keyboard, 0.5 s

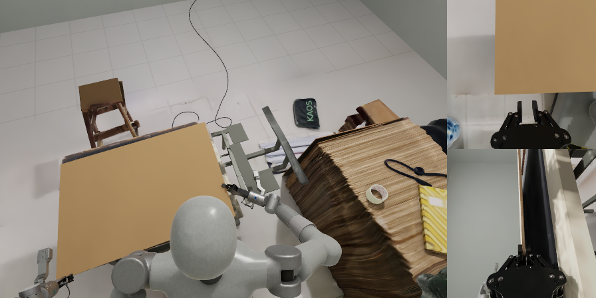R 29 1253 536, -92 5 39, 6 100 2, 5. L -630 1239 110, -12 93 35, 94 -1 34, 19. Camera 1304, 2 86 52, 100 -2 0

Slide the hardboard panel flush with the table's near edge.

R> x5 L> a47 r84 w35 i12 q6 j5 z39
